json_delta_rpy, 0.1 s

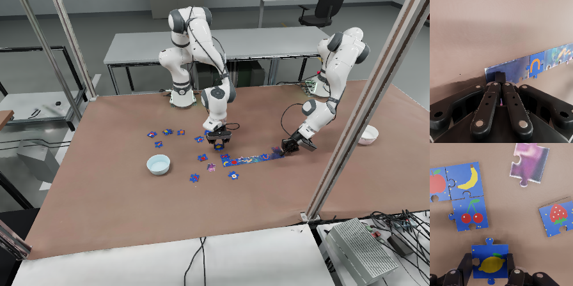R 506 -339 38, -1 2 -100, -4 -100 -2, 45. L 588 7 16, 1 -57 -82, 1 -82 57, 0. Camera 1492 -486 987, -73 9 -68, 12 99 0

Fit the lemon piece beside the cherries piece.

{"right": {"position": {"x": 0.8, "y": 2.5, "z": -1.1}, "rotation": {"roll": 0.0, "pitch": 0.0, "yaw": 0.9}, "grip": 0.05}}
